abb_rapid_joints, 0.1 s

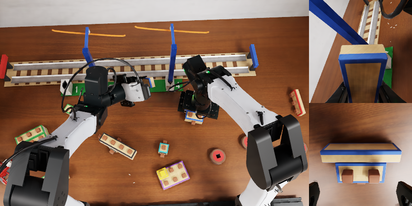R joints 20 107 77 -59 0 35, 325 -130 69, 2 2 -100, -26 -97 -2, 82. L joints -13 98 50 18 39 60, 404 42 150, 50 -78 -39, -79 -21 -58, 31. Camera 29 22 899, 37 -1 -93, -4 -100 0
T_ROB_R: MoveAbsJ [20.3,107.4,77.2,-58.8,-0.1,34.6], vmax, fine, tool0;
T_ROB_R: g_MoveTo 82.0;
T_ROB_L: MoveAbsJ [-13.4,98.2,49.7,17.9,39.1,60.1], vmax, fine, tool0;
T_ROB_L: g_MoveTo 30.9;

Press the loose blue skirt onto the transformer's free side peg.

T_ROB_R: MoveAbsJ [20.2,107.8,76.1,-58.3,-0.1,34.5], vmax, fine, tool0;
T_ROB_R: g_MoveTo 82.7;
T_ROB_L: g_MoveTo 0.0;
